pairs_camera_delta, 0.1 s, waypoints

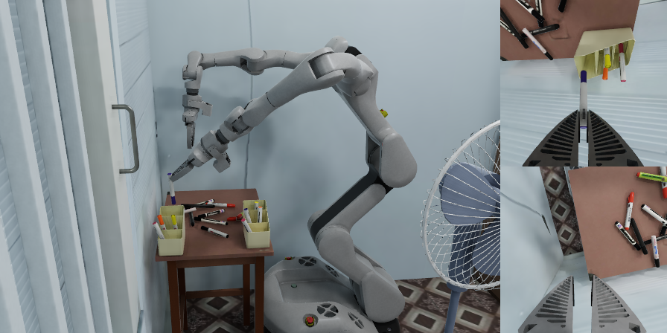R -281 -103 2156, -8 95 29, -10 29 -95, 32. L -275 37 1655, -74 56 39, -9 49 -87, 13. Camera 870, 0 -94 -34

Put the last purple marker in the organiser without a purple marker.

R: position x=+0 y=-1 z=+1 rotation rx=-0.1 ry=+0.0 rz=+0.1 grip=-1 | L: position x=-3 y=-1 z=-2 rotation rx=-4.2 ry=+2.3 rz=+1.6 grip=-7
